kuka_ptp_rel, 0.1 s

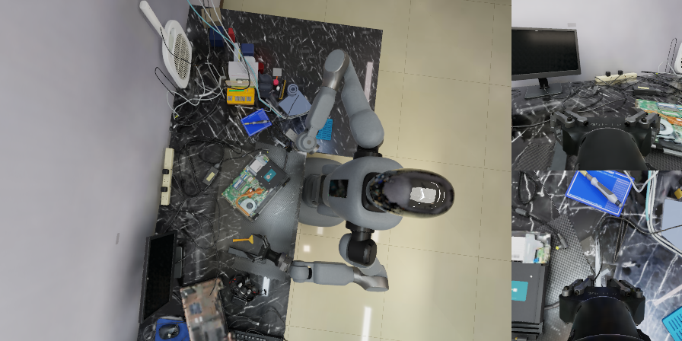R joints -5 26 -67 136 139 18 81, 270 -223 42, 18 -11 -98, -53 -85 0, 21. L joints 111 -65 -57 -119 -29 10 23, 420 329 130, 92 -28 -27, -29 -96 0, 102. Camera 415 42 1419, 1 -7 -100, -99 -14 0

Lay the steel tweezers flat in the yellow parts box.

R: PTP_REL {A1 2.02, A2 0.09, A3 -1.53, A4 -0.08, A5 1.67, A6 0.14, A7 -0.57}
R: GRIP(21.1)
